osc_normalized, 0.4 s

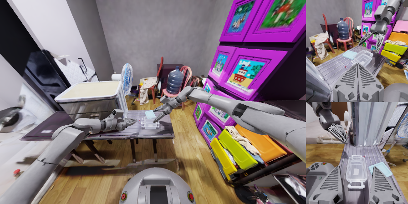R 575 20 129, 1 73 -69, 100 -1 0, 118. L 513 169 140, 61 -60 -53, -70 -71 0, 0. Base. Camera 46 27 658, 81 0 -58, 0 -100 0

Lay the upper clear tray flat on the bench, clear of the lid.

[0.004, 0.097, -0.075, -0.020, -0.001, -0.001, -0.99, 0.000, 0.000, 0.000, 0.000, 0.000, 0.000, 1.00, 0.000, 0.000, 0.000]
